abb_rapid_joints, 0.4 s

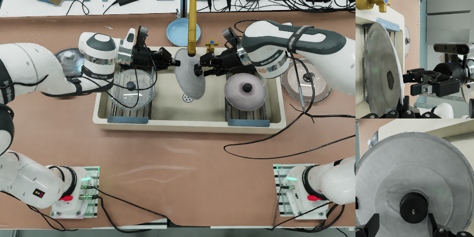R joints 20 2 19 -129 76 143 -20, 427 -54 275, 3 78 -63, -1 -63 -78, 68. L joints -27 5 -4 -127 -95 122 38, 438 42 313, -3 -95 -31, 0 -31 95, 4. Camera -38 30 1035, 32 1 -95, 0 -100 -2
T_ROB_R: MoveAbsJ [20.3,1.8,18.8,-128.7,75.7,143.3,-19.6], vmax, fine, tool0;
T_ROB_R: g_MoveTo 67.5;
T_ROB_L: MoveAbsJ [-26.9,5.0,-4.0,-127.3,-94.9,122.5,38.3], vmax, fine, tool0;
T_ROB_L: g_MoveTo 3.5;

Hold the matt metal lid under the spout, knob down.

T_ROB_R: MoveAbsJ [20.3,2.0,18.5,-129.2,75.7,143.5,-19.6], vmax, fine, tool0;
T_ROB_R: g_MoveTo 66.8;
T_ROB_L: MoveAbsJ [-26.8,4.2,-4.6,-127.2,-94.6,121.8,37.9], vmax, fine, tool0;
T_ROB_L: g_MoveTo 0.1;
